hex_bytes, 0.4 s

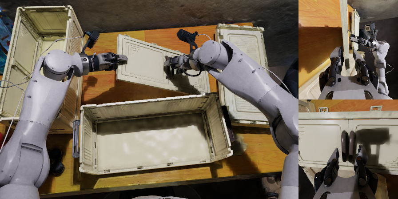R 90 802 455, -52 79 32, 84 54 4, 40. L -96 724 434, 81 45 38, 48 -88 0, 27. Camera 938, 0 94 35, 100 0 0

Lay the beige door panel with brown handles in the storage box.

8097F17F780D804808FFF8057E27FC80A8027FAFFF
